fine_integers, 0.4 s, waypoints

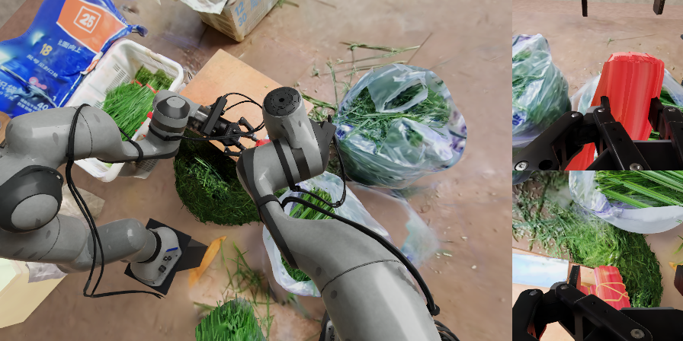R 436 -15 666, 0 0 -100, -100 4 0, 88. L 447 108 627, -4 -93 -37, -100 5 -2, 37. Camera 213 -133 1444, 19 25 -95, 37 -91 -17
43626,-1496,66603,21773,-22570,13,8760,44668,10772,62685,14273,-15250,9904,3750

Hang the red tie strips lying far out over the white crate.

43426,-5974,67413,21805,-22604,-20,8713,44585,17164,63733,15317,-16688,8732,0
